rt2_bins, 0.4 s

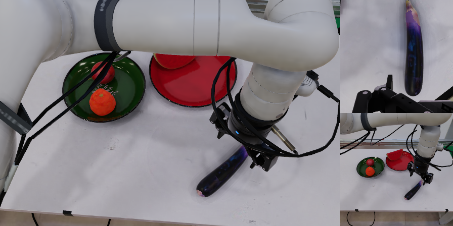R 503 -139 137, 0 0 -100, -22 -98 0, 88. Camera 198 -174 813, 39 26 -88, 57 -82 0

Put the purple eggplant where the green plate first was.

1 128 128 128 128 128 128 0
